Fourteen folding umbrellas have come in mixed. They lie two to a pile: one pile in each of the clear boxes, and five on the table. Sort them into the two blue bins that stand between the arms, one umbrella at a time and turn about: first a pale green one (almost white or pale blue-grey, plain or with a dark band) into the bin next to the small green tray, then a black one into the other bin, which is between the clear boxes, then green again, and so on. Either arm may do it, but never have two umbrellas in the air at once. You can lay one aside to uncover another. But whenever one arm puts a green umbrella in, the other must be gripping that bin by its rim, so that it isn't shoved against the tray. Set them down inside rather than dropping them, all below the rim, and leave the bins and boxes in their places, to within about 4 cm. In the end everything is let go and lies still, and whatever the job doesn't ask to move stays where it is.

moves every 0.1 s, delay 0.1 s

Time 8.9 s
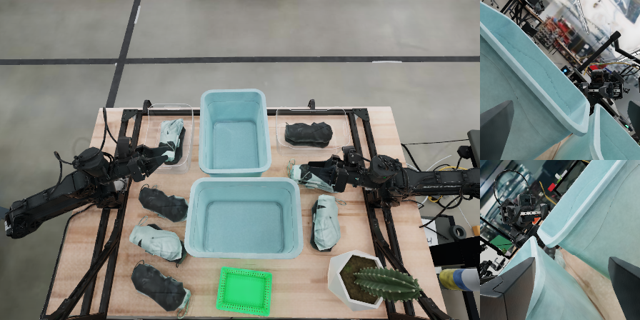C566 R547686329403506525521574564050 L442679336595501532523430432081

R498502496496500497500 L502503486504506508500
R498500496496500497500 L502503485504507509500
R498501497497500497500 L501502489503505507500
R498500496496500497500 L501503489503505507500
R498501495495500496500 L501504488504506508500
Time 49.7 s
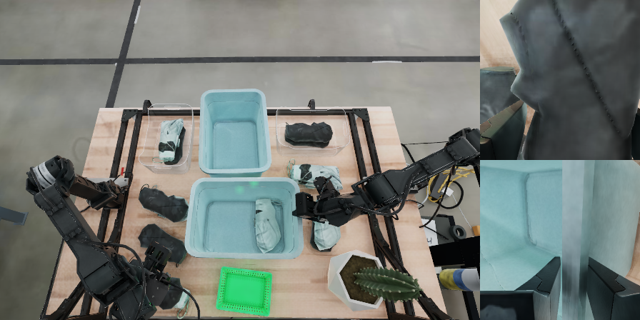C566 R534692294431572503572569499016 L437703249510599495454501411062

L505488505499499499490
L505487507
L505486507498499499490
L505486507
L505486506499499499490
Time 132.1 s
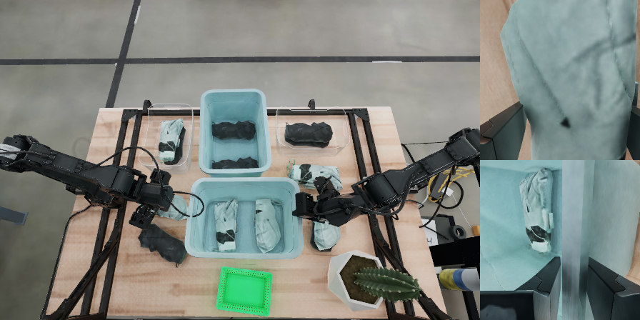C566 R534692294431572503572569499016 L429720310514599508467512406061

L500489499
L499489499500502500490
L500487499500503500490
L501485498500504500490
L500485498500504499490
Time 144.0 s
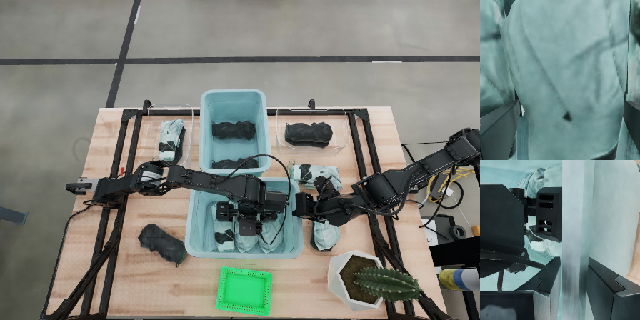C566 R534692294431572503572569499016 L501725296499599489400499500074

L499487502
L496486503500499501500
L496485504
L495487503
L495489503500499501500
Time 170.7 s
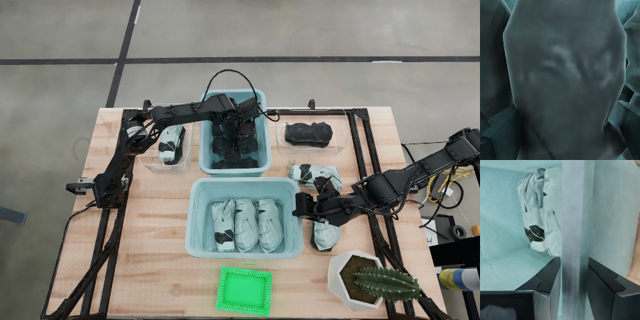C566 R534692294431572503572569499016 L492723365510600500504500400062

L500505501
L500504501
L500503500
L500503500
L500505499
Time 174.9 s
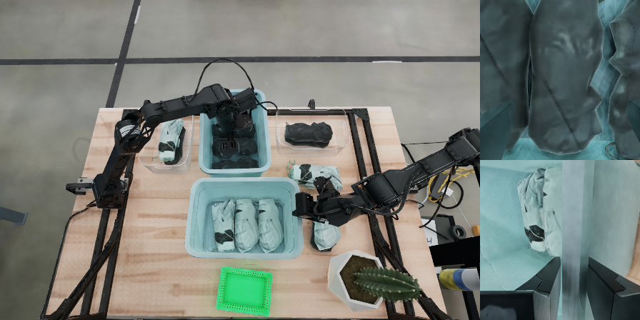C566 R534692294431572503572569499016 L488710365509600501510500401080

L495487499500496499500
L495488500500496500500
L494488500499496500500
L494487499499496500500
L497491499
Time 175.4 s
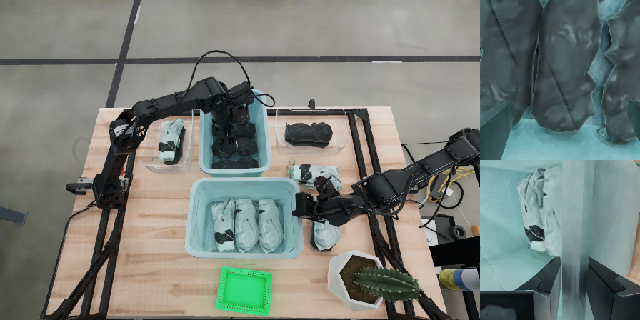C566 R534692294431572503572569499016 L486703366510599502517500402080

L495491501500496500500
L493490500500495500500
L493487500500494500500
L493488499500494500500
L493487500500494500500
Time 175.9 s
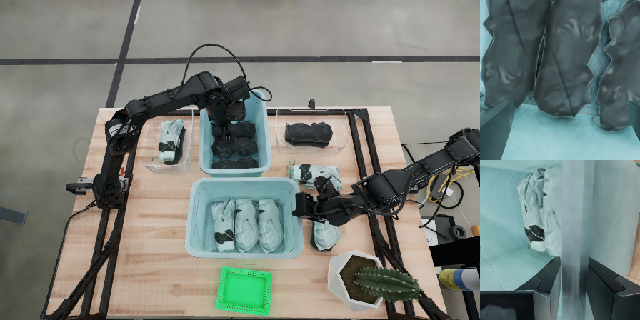C566 R534692294431572503572569499016 L483698365511599503525500403080

L492488500500494500500
L492487500500494500500
L495492500500496500500
L494493499500496500500
L491492500500495500500
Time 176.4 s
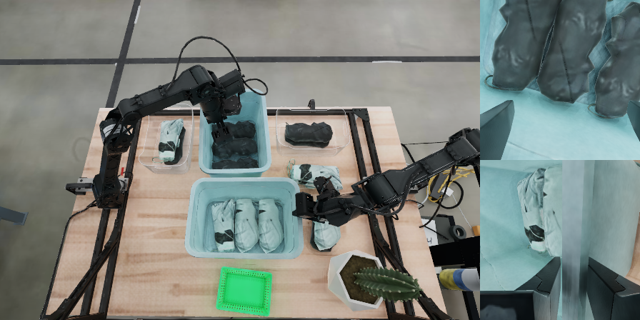C566 R534692294431572503572569499016 L480692365511599504533500406080

L489490501499493500500
L490489500500492500500
L490490500500493500500
L489491500500493500500
L488492501499492500500
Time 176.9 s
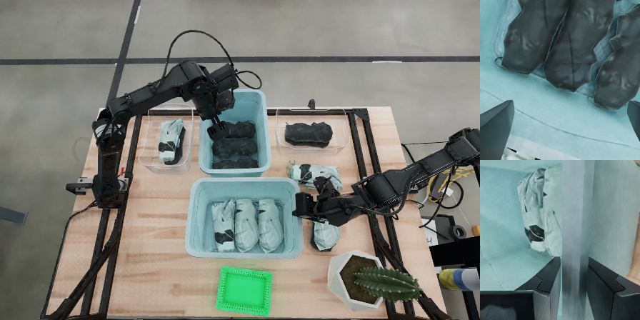C566 R534692294431572503572569499016 L475686366511599506544501410080

L487496501499492500500
L485497501499491501500
L485496501499492501500
L486496501499492500500
L486499501498492501500
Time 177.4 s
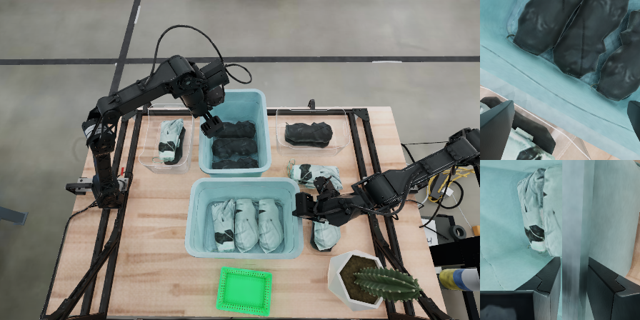C566 R534692294431572503572569499016 L468683367510599506557500418080

L485500501498491501500
L485500502498491501500
L485502501498492501500
L486501501499492500500
L485502501499492501500
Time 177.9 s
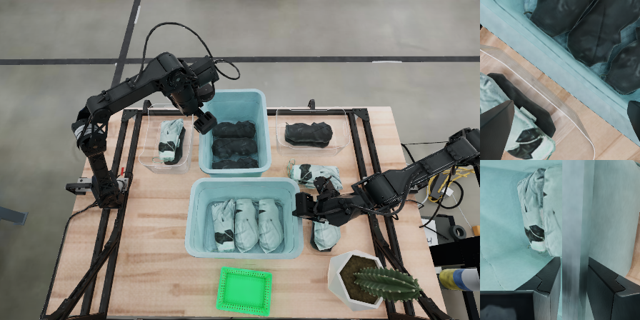C566 R534692294431572503572569499016 L461683368508600505568499427080

L486502501499491501500
L485503500498491501500
L485504501498491501500
L486503501498492501500
L487505501498492501500
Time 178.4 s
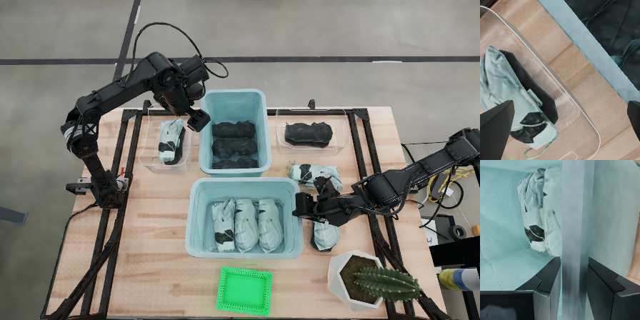C566 R534692294431572503572569499016 L454684368505600504579498438080

L486507501498492501500
L486508501498492502500
L487507501499491501500
L488507501499492501500
L489508500499492501500
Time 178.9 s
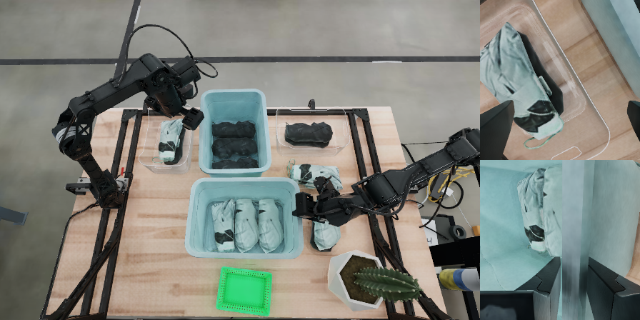C566 R534692294431572503572569499016 L447687369504600503587498451080

L488509501498492501500
L487509501498491501500
L488510501498492501500
L489509501499492502500
L490509501499492501500
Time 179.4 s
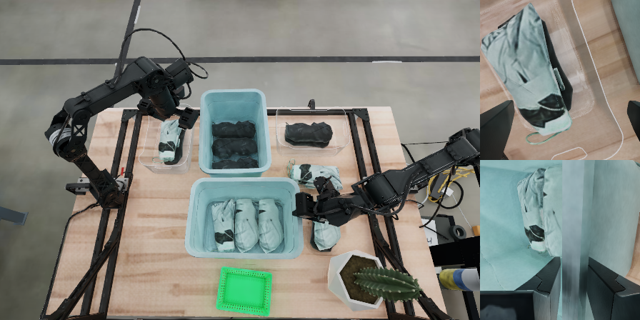C566 R534692294431572503572569499016 L441691370501600501593499463080

L490508501499493501500
L490508500499493501500
L491508500499494501500
L492507500499494501500
L492506500499495501500
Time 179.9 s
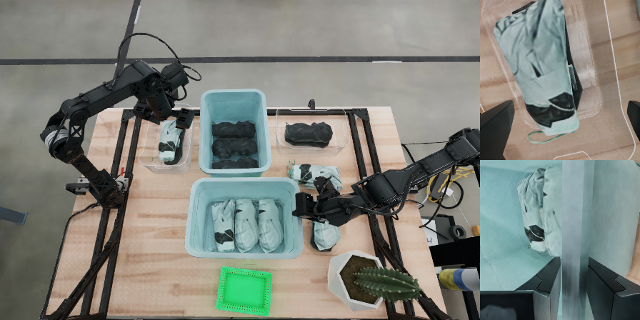C566 R534692294431572503572569499016 L437695370500600499597500474080

L494505500499496501500
L495504501499497501500
L495504500499496500500
L496505500499496500500
L495505500499497501500
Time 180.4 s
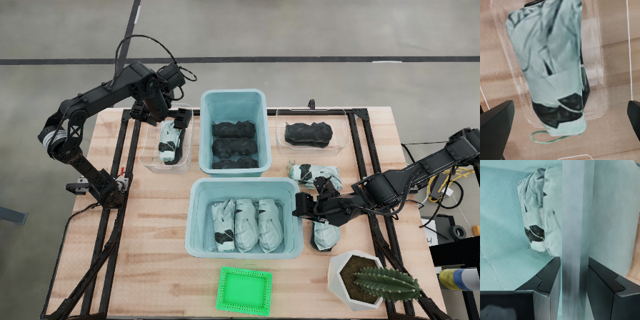C566 R534692294431572503572569499016 L434697370499600499598500481080

L496504500499497501500
L496505499499497501500
L496504499499497500500
L495504499499497500500
L496504499
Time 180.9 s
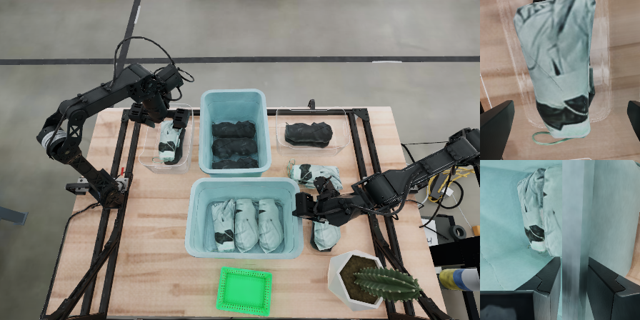C566 R534692294431572503572569499016 L432698370499600498599501485080

L496504500500498501500
L496505499499497501500
L496504500499497501500
L495504500499497501500
L497504499
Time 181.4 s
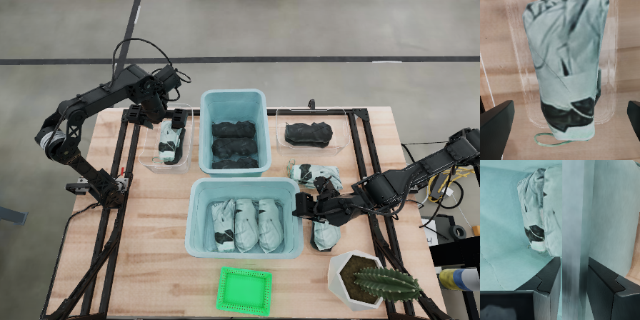C566 R534692294431572503572569499016 L430700370498600497599502490080

L498503500
hold
hold
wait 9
L501506499
L500512498
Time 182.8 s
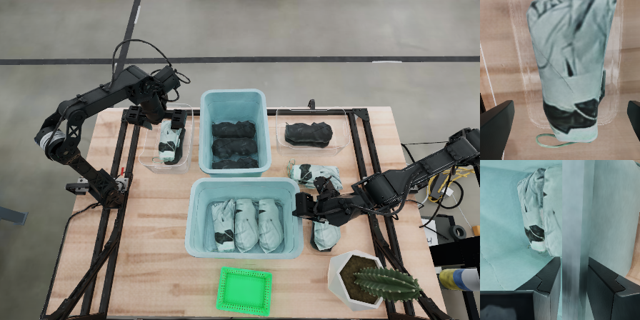C566 R534692294431572503572569499016 L429701370498600497600502490080

L501514496
L501514497
L501514497
L500511498
L500512499
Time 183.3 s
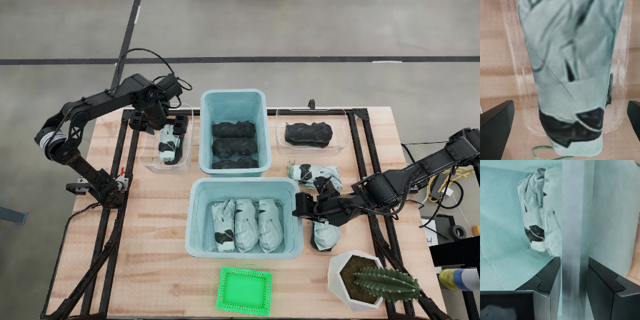C566 R534692294431572503572569499016 L430708369498600496600502490080

L500513500
L500514500
L500515500
L501514501
L500515500
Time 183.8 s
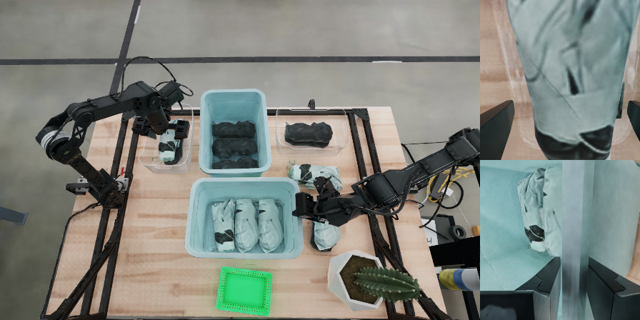C566 R534692294431572503572569499016 L430715369498600497600502490080

L500514500
L500509499500500500460
L501502500500500500460
L501500500500499500460
L500500500500499500460
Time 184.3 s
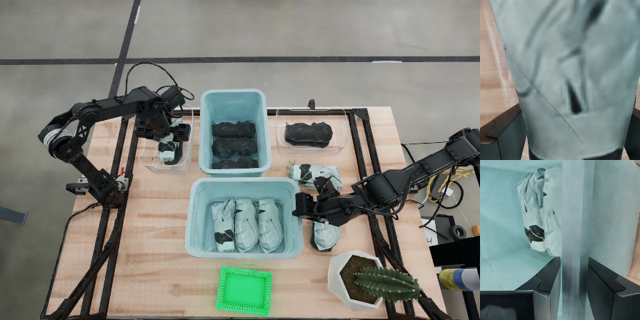C566 R534692294431572503572569499016 L430719368498600497600502491055

L500495500500500500460
L500492500500500500460
L500487501500500500460
L501485501
L501483500
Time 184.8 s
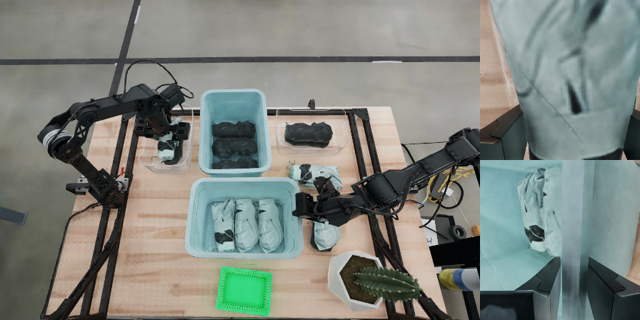C566 R534692294431572503572569499016 L430715368498600496600502491055

L500483500
L500490500
L503491498
L504488496
L504486495
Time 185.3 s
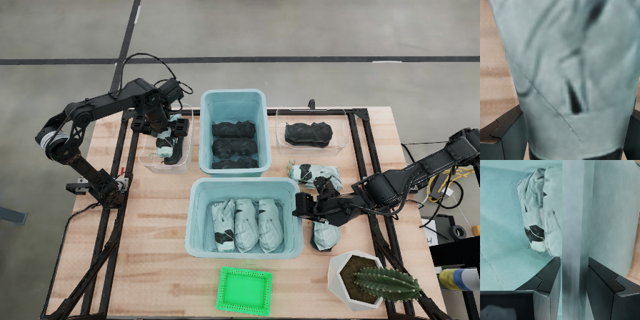C566 R534692294431572503572569499016 L431709368498600497600502491055

L504486494
L505486493500500499490
L504489497
L504490496
L506490492500500499490
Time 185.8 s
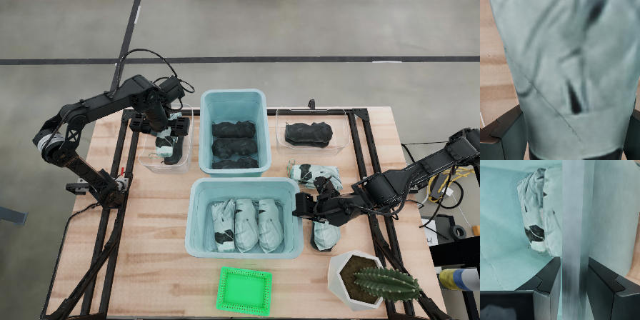C566 R534692294431572503572569499016 L432704365498600497600502491055

L507488491
L507490493500500498490
L503495496
L502498499
hold
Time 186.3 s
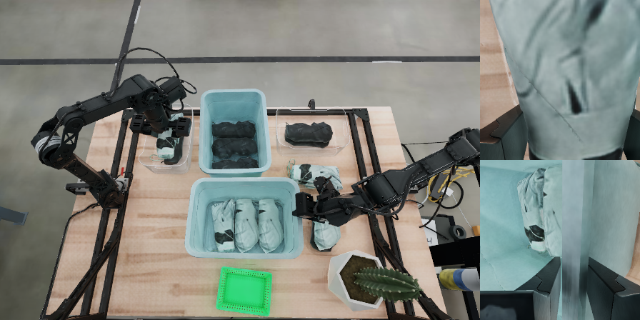C566 R534692294431572503572569499016 L434701362500600496600500491055

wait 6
L503497496
L505493492
L507491490500501499490
L507491490
L504494494
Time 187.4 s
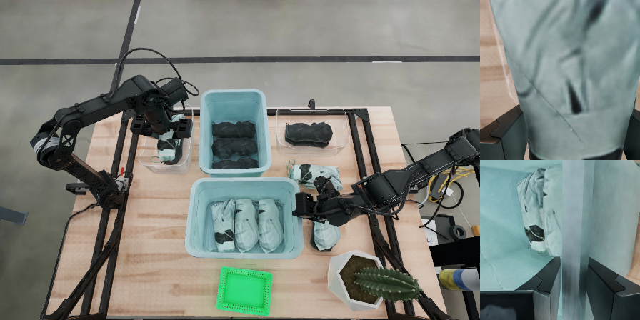C566 R534692294431572503572569499016 L436697359500600497600500490055

L505494493
L506493491500500499490
L507492489
L506492489
L506492489500500498490
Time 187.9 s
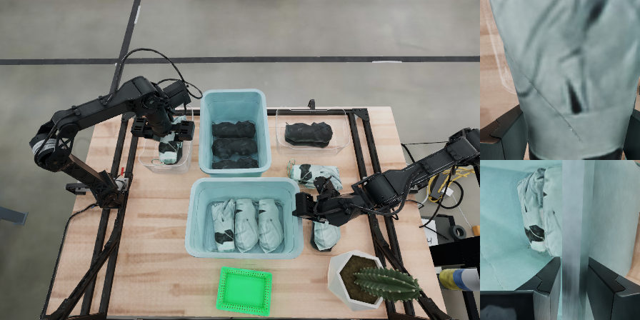C566 R534692294431572503572569499016 L439694354501600497600499490055

L506492489
L506492491
L507493490
L507494489500500499490
L507494488
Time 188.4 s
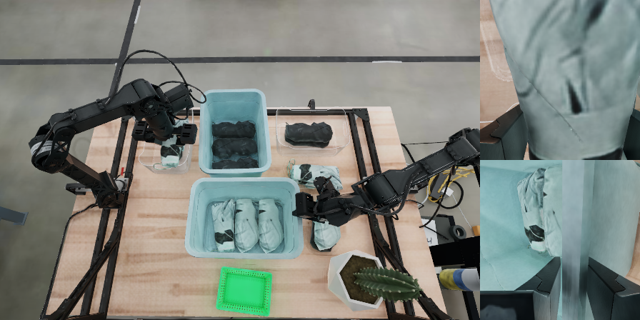C566 R534692294431572503572569499016 L443691349503600497599497490055

L507493489
L507492489500500499490
L507493488
L507493488500500498490
L508493489
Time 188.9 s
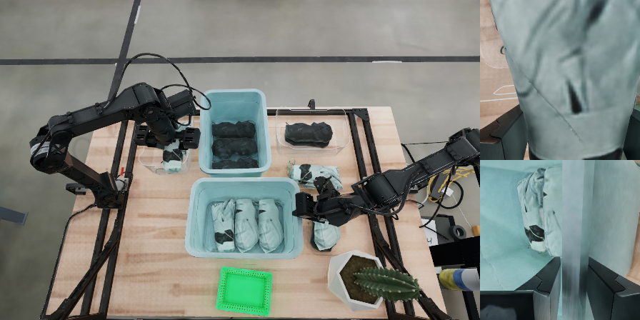C566 R534692294431572503572569499016 L446687343504600497599495490055

L504496493
L504496492
L505496490500499499490
L508494488
L507495488499500498490
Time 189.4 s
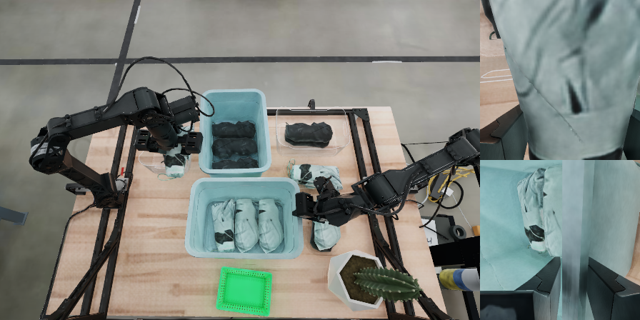C566 R534692294431572503572569499016 L449685338506600497599493491055

L507494488
L506495488
L507494487
L507495488500500499490
L505497492
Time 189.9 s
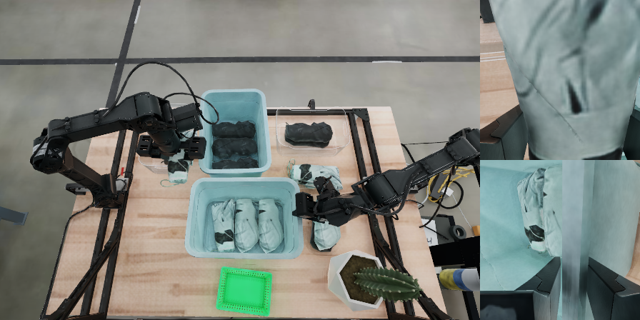C566 R534692294431572503572569499016 L452682332508600496599492491055

L505498493
L506496490500500499490
L508497487
L507497487500500499490
L508497488
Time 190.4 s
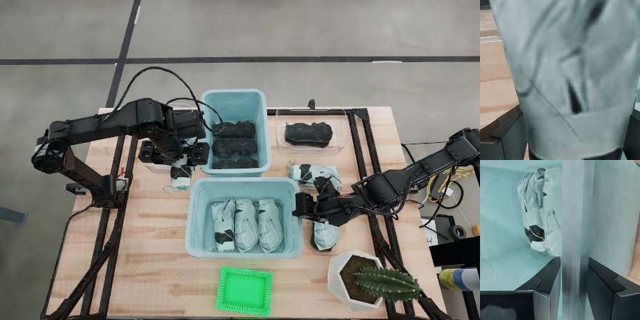C566 R534692294431572503572569499016 L455681327509599496599490491055

L507497488500500499490
L507497488
L508496487500500499490
L505498492
L504499492501499499490
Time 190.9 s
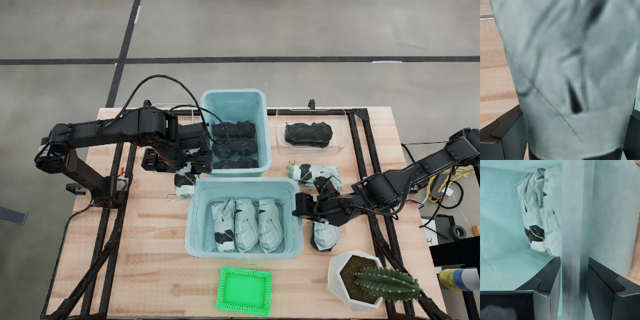C566 R534692294431572503572569499016 L459679321511599496599489491055

L507499490
L508499487
L508498487
L508499487
L508499488500500499490
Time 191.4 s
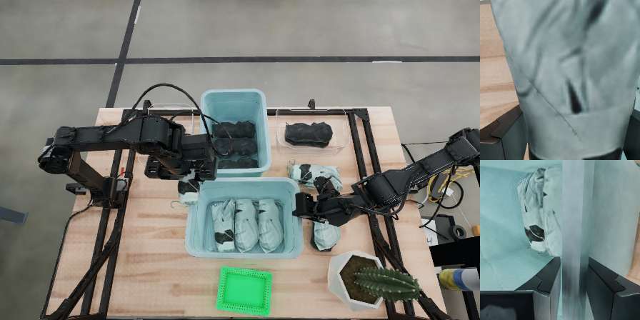C566 R534692294431572503572569499016 L462678315512599497599488492055

L508499488
L508499488
L505499492
L504501492
L507501490500499499490
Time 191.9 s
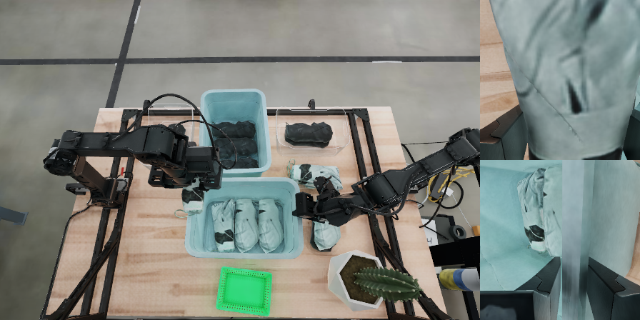C566 R534692294431572503572569499016 L465678310512599497599488491055

L509502487
L509500488
L508501488
L508501487
L507501488
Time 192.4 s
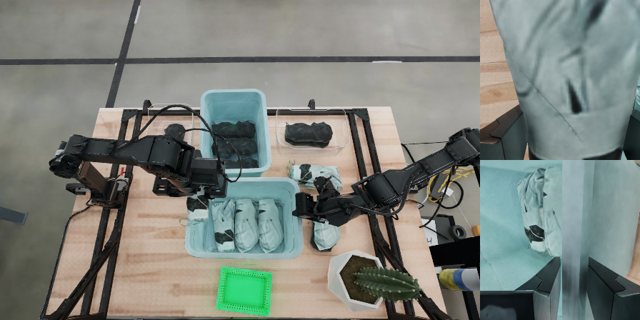C566 R534692294431572503572569499016 L469679304513599498599487492055

L508501488
L505501492
L505503493500499501490
L507506492
L509507490501499501490
